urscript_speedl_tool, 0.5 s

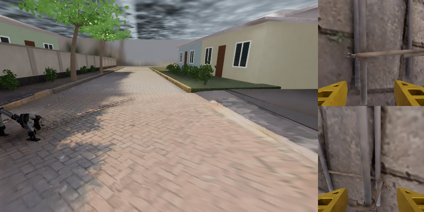R -1965 1045 2240, -25 94 22, 82 33 -46, 47. L -2120 1036 2248, 48 86 20, 82 -35 -45, 47. Camera 1122, 0 28 96, 100 0 0

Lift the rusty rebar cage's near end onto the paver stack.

speedl(in_tool([-0.007, 0.007, 0.032, -0.02, -0.04, 0.01]), a=5) # right
rq_move(128) # right
speedl(in_tool([-0.008, -0.006, 0.032, 0.04, -0.02, 0.01]), a=5) # left
rq_move(127) # left
